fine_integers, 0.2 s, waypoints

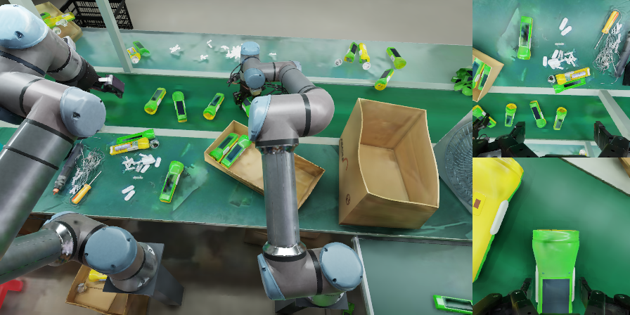R 774 -34 17, 0 1 -100, -47 88 0, 63. L 372 370 420, 46 1 -89, -3 100 0, 88. Camera -176 -35 936, 57 3 -82, 7 -100 1
77395,-3432,1736,-7599,30472,84,6337,37233,37019,41957,-388,26653,92,8758

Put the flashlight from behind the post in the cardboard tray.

77467,-3479,1587,-7576,30463,72,6308,37236,37020,41959,-388,26652,93,8760
